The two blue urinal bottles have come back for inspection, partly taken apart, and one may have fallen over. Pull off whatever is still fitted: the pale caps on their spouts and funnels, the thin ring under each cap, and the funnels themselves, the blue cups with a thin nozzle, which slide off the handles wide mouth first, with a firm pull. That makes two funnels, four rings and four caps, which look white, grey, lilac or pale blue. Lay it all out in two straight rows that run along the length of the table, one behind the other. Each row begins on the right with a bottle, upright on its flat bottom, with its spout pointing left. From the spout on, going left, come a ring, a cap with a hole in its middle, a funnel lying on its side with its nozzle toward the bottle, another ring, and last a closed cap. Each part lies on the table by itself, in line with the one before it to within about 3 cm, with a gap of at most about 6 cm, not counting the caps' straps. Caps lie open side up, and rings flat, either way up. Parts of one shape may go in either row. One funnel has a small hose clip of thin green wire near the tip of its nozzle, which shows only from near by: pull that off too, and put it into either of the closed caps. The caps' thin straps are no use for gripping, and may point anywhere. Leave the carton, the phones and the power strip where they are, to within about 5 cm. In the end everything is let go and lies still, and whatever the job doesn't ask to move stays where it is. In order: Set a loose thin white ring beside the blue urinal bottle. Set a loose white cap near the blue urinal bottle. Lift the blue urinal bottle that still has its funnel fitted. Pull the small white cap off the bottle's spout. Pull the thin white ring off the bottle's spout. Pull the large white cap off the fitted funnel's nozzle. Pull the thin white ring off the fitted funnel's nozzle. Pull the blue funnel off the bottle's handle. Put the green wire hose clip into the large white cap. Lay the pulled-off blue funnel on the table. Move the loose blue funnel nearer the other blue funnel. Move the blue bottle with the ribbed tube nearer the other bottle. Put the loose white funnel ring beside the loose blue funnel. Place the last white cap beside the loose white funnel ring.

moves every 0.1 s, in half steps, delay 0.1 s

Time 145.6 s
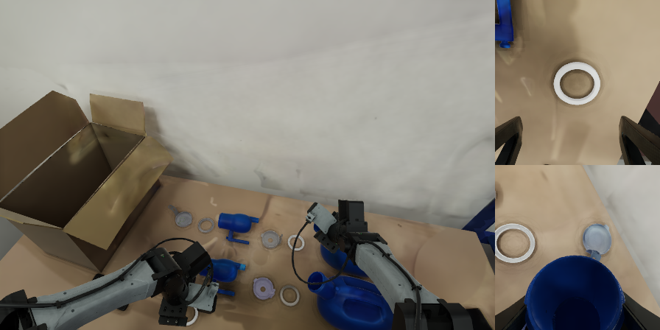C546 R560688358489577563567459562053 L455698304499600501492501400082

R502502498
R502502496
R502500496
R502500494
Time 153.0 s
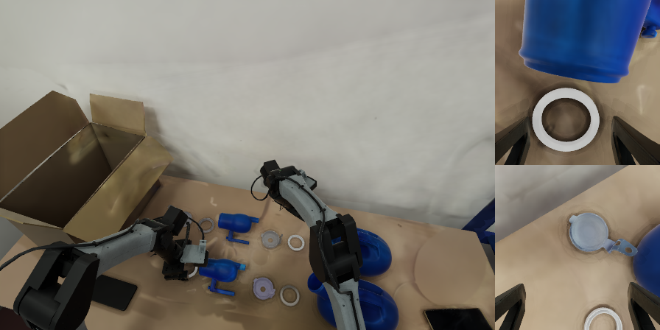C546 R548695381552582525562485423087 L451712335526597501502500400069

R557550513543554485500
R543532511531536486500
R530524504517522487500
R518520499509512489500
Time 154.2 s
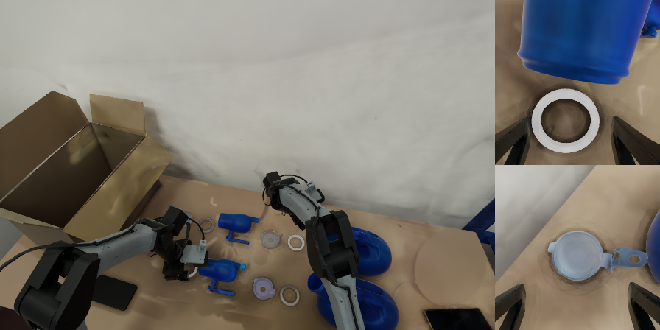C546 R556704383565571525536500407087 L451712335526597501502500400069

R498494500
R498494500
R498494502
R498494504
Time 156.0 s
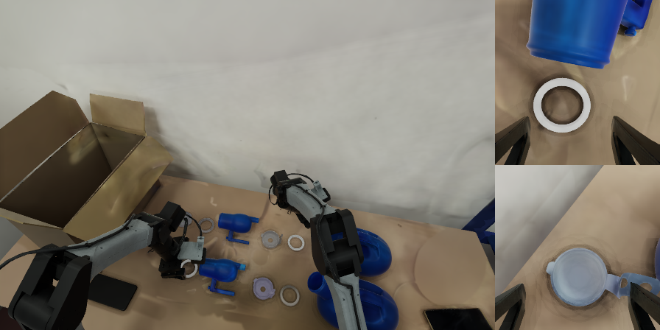C546 R564706386566571526534502406087 L450704335525597499503498400069

R516538505 L502468502
R512534503 L502476504
R512532499 L503476508506502496500
R516534497 L505476510508502497500
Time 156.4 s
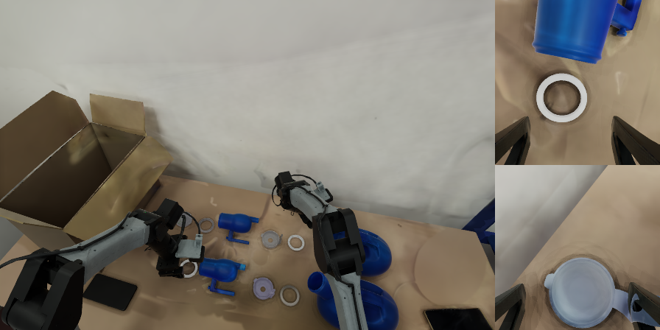C546 R565709388566570527536502407087 L449703333524597498503497400069

R514530497 L505476510508502497500
R510526497 L507478511508502497500
R506524496 L505486508
R504524494 L504496504
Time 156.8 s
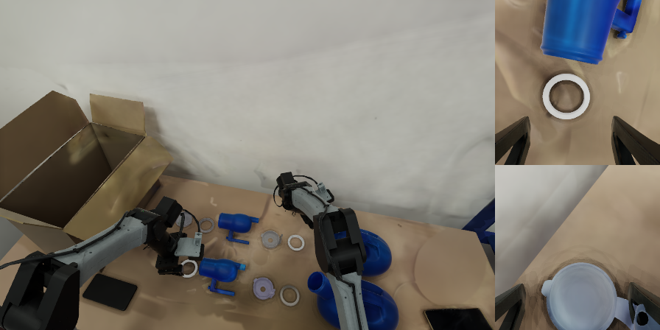C546 R567710388566570527536503407087 L450699335526597501502501400069

R504522494494498502500
R505522492494498502500
R505520492
R502514494
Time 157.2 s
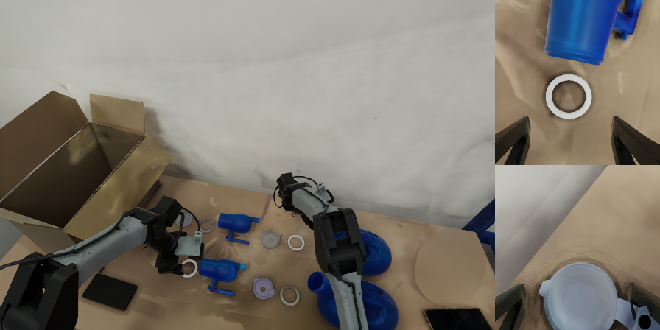C546 R567712387566571526536501407087 L450699335526597501502501400069

R500508500
hold
hold
hold
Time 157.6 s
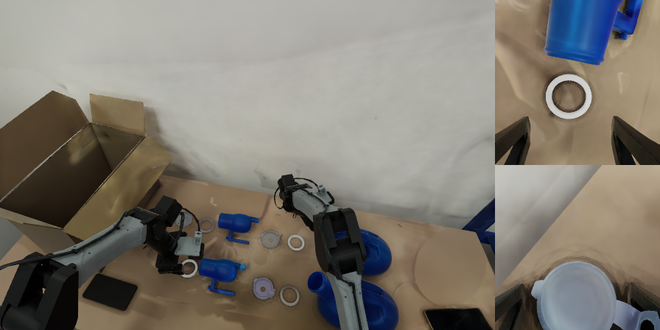C546 R567713387565571526537500407087 L450699335526597501502501400069

hold
R500498500500500500484
R500498500500500500484
R500498500500500500491
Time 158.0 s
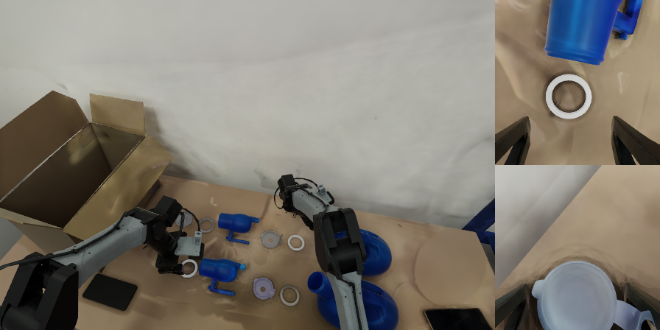C546 R567713387565571526537500407076 L450699335526597501502501400069

hold
hold
hold
R500498500500500500460
R500498500500500500460
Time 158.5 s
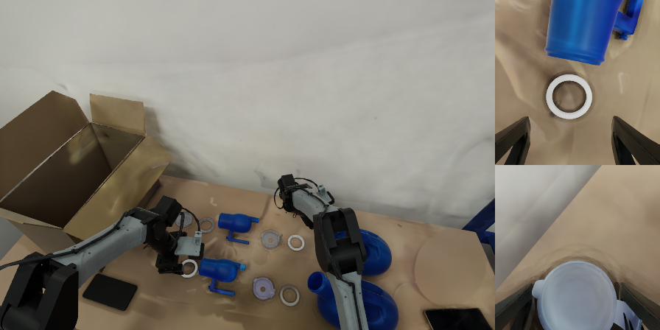C546 R567713387565571526537500407069 L450699335526597501502501400069

R500498500500500498460
R500498500500500498460
R500498500500500500460
hold
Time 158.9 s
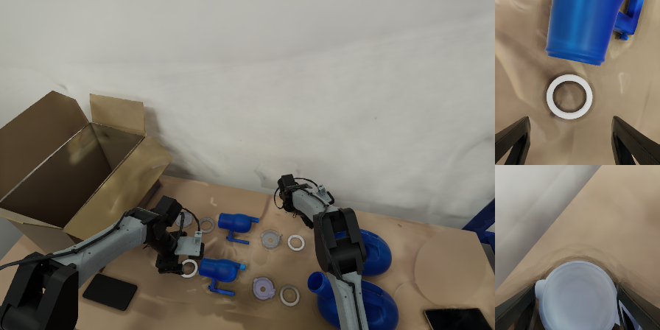C546 R567713387565571526537500407066 L450700335526597501502501400069

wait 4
R498472500 L502482522502492500500
R496446500 L505466544504486500500
R480432502498492500490 L508434581508474503500
R463420507496486502490 L504414599510462503500
R429430506490472505490 L494394602509450507500
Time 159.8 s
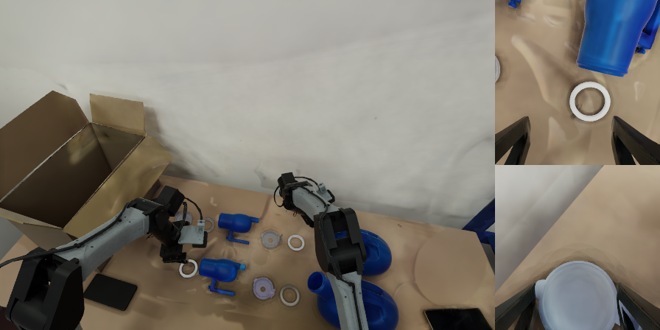C546 R567709387565572524538496407066 L453691347528596509509507401069

R395436508485458511490 L483388593507442509500
R355446503481442515490 L475384566505434510500
R333448501477430516490 L469386542503430510500
R324440498476426518490 L464398501499428510500
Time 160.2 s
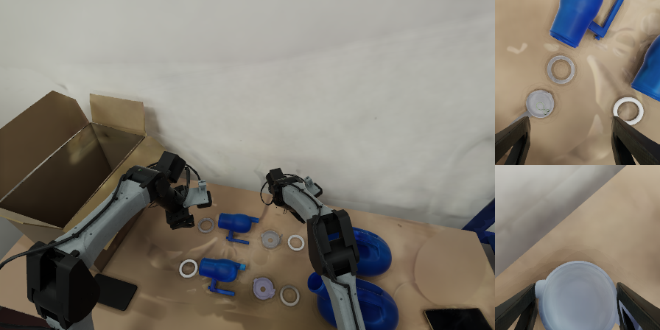C546 R552706387558576529555490417066 L454672362524594524532516407069

R324434496478422518490 L462406475497428510500
R326436488480422519490 L457416434497426510500
R329446477481420517490 L451412408499424510500
R328448468485420517490 L431412378506418504500
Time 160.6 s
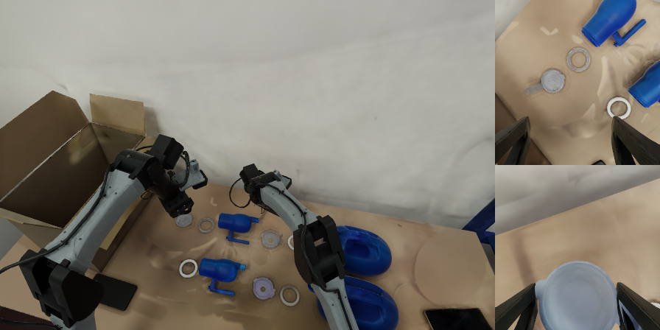C546 R522698387535585540586488450066 L451657359511595530563517424069

R326450466488420519490 L413404363512414499500
R325454460492418519490 L392418367517408487500
R325456458496418520490 L387432385522404480500
R323464456500418520490 L394452417522408472500
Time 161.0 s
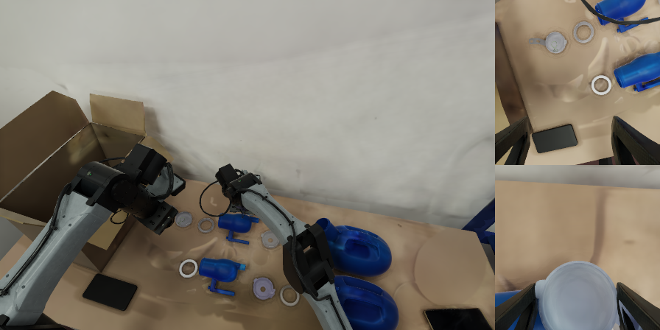C546 R500693381516589543598491483066 L442644340504593537585517450069

R319464456506418523490 L402458444525412466500
R315472451512418525490 L422466470522428470500
R316482447516418525490 L443468485522442474500
R318494438520420526490 L468478499517464483500
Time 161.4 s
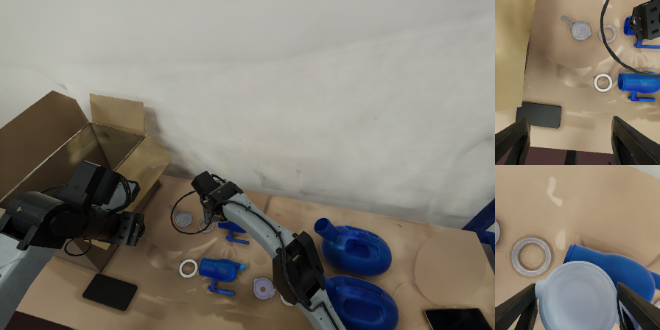C546 R472692371489589544596499527066 L427637329501588548600504491069

R321498430522420526490 L484490505511478491500
R328498422526422530490 L490496505508488497500
R330490418529424534490 L492496505506490498500
R346490412531428537490 L492496503506492500500
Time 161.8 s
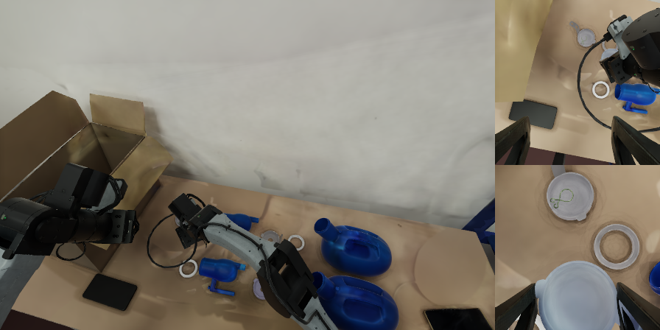C546 R452701358472587539582501558066 L426636329501587550600500498069

R357480410535432541490 L490496503506494500500
R381472428533444541490 L490496503506496502500
R400466450531456541490 L490494501506496502500
R424474476523470536490 L494494502504496502500
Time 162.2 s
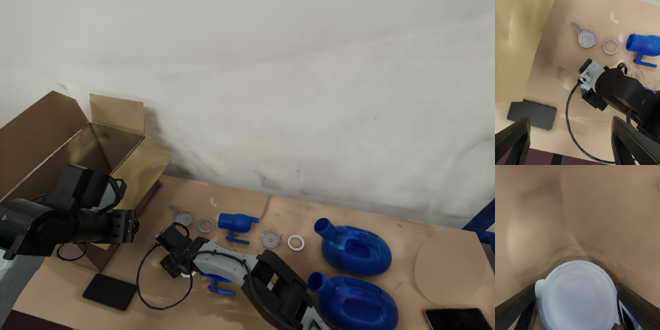C546 R438712343455582535561499580066 L426636330501586550600499500069

R445494488516482529490 L496496502
R460502493508488521490
R468506493507490517490
R473506492503492514490
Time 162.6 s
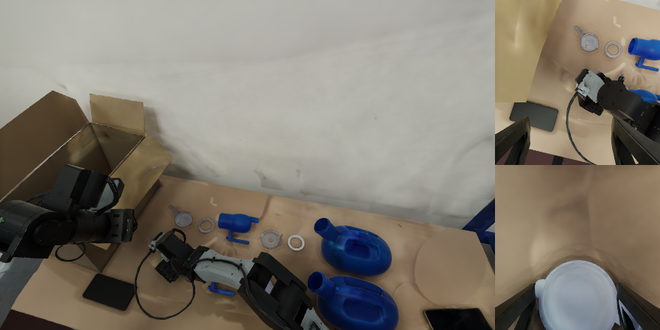C546 R433712343445575537555498584066 L425636330499585552600500501069

R477506490501492512490
R479506488501494508514
R481504488499494508514
R483504489500494506513
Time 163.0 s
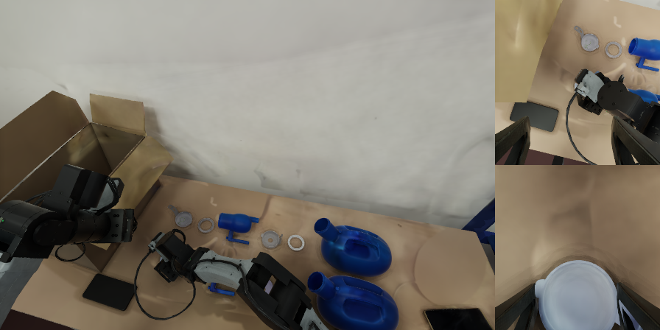C546 R432713343444573538554499584078 L425636330499585552600500501069

R483502489499494508500
R485498489502494506500
R487498491502496506500
R492498493
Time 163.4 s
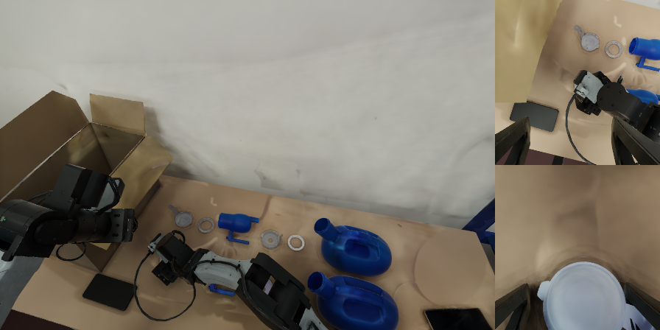C546 R430713342441572537553500585079 L425636330499586552600500501069

R496500498
hold
hold
hold
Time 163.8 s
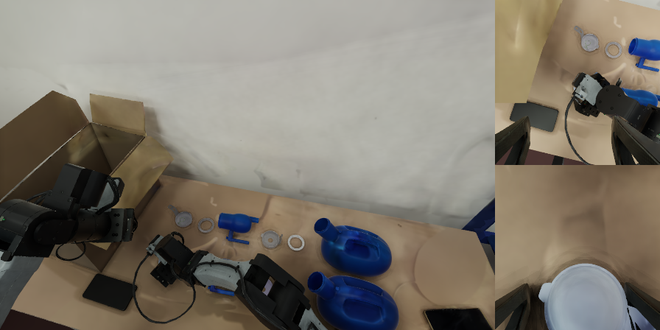C546 R430713341440571536552500585079 L425636330499586552600500501069

hold
R510474499
R516448495
R537418495498504498500
R554390496498506496500
R585368511500512498500
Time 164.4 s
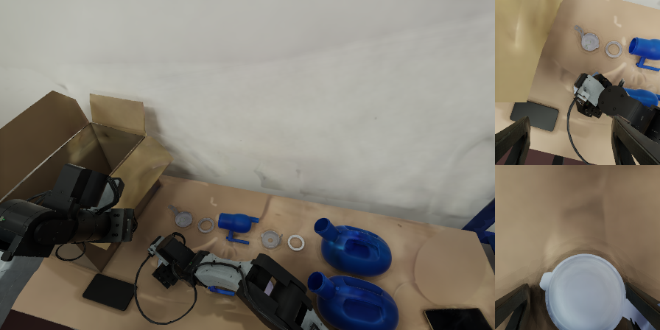C546 R433711339442574535552500585079 L425636330499586552600500501069

R608358527502520498500
R643372541500526496500
R659388547499530492500
R669406541497532490500
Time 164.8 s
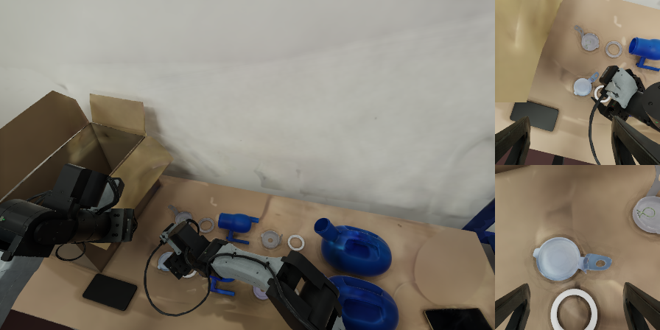C546 R448695342445574539558500582079 L425636330499586552600500501069

R672414536497530488500
R674420528497530488500
R677422524497530488500
R679426518497528488500
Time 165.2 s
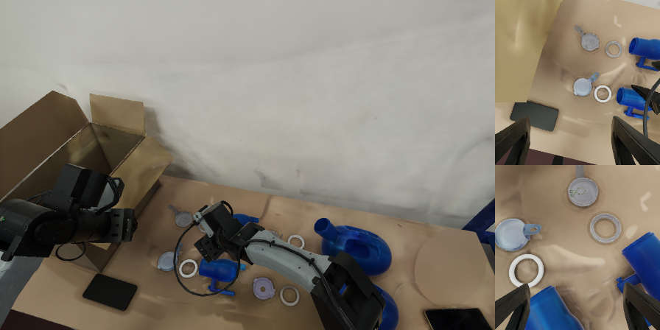C546 R473684349455577545570500572079 L425636330499586552600500501069

R679430514497528486500
R680436506495528486500
R679440498493526487500
R679444488491526487500
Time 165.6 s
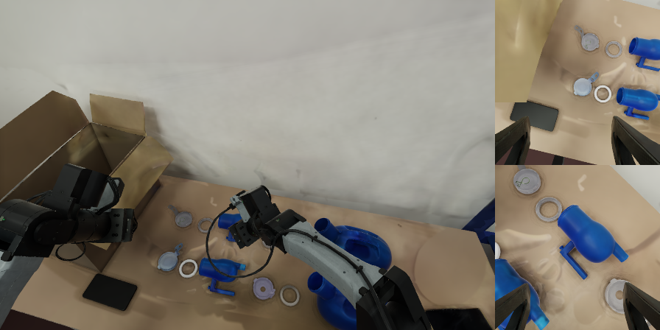C546 R500675354466580550581497559079 L425636330499586552600500501069

R680444480489524487500
R675444470489524489500
R671444463487522491500
R666440457486522495500
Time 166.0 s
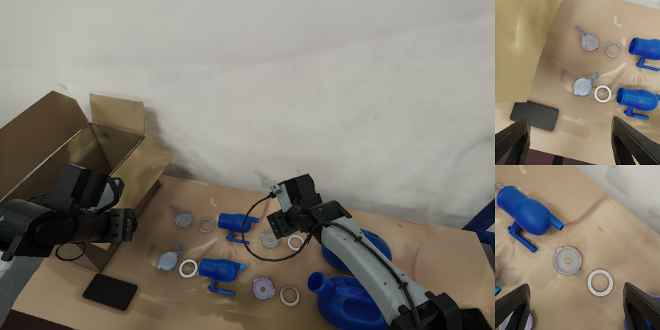C546 R533668355481584551590494543079 L425636330499586552600500501069

R662432455488520497500
R657424448490520499500
R651420440492520499500
R646420431492518501500
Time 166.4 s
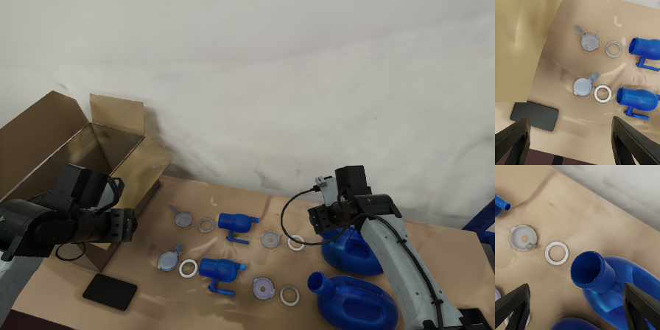C546 R561660352491587549596495527079 L425636330499586552600500501069

R640422425492518501500
R635424418492518503500
R629428416492518505500
R621438415491516507500
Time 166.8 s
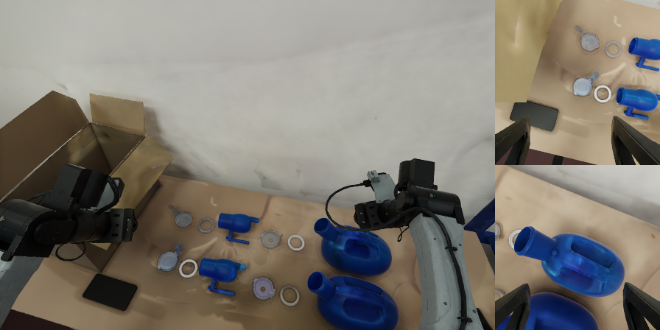C546 R585650345498587549599495513079 L425636330499586552600500501069

R613450417491514511500
R582464424491508511500
R553468436495504512500
R509478457497498510500
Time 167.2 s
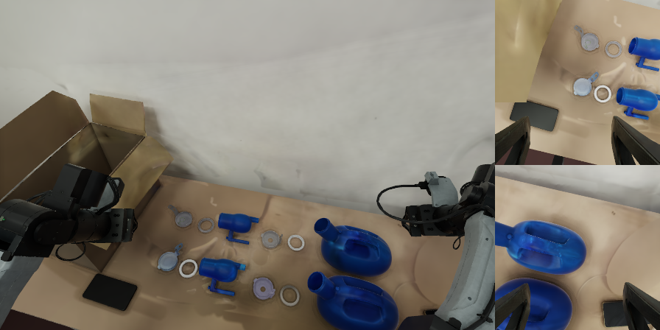C546 R610642334504589546600497498079 L425636330499586552600500501069

R488482471497494508500
R477486480500494506500
R481484484
R485484485
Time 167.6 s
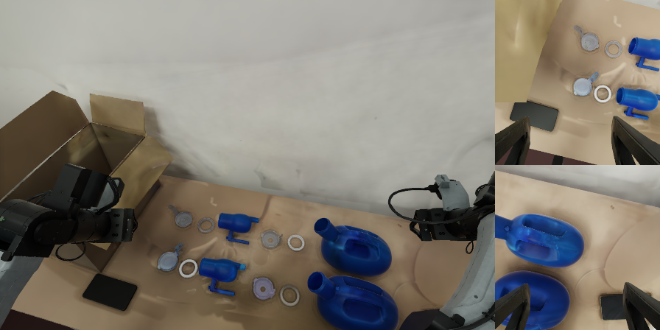C546 R609642332501589546600499500079 L425636330499586552600500501069

R485484485
R489486487
R491488491
R494490494
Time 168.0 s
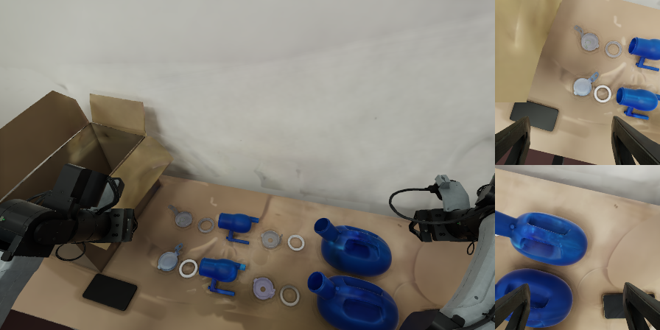C546 R608642331499589545600501501079 L425636330499586552600500501069

R496490496
R498490496
R500494498
hold
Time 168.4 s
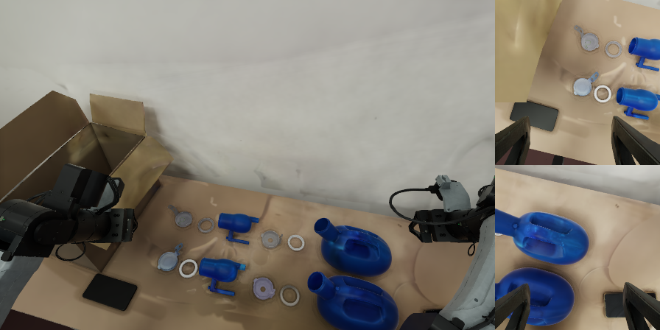C546 R607640330499589546600501501079 L425636330499586552600500501069

hold
hold
hold
hold
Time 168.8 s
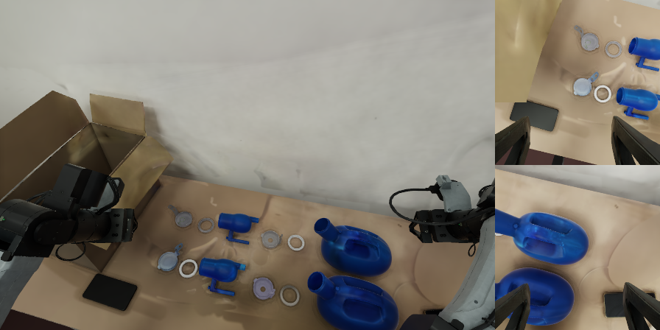C546 R607640330499589546600501501079 L425636330499586552600500501069

hold
hold
hold
hold
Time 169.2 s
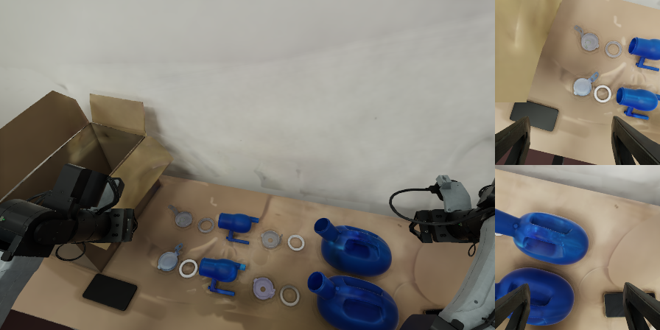C546 R607640330499589546600501501079 L425636330499586552600500501069

hold
hold
hold
hold
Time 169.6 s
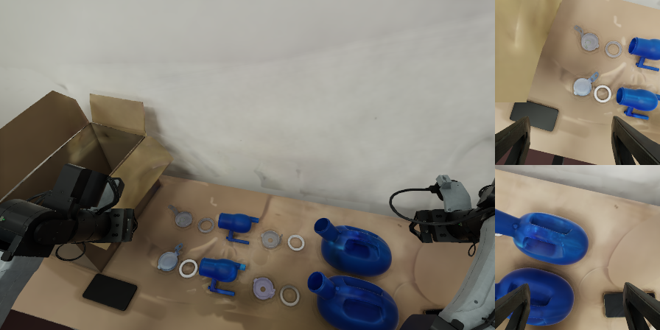C546 R607640330499589546600500501079 L425636330499586552600500501069

done
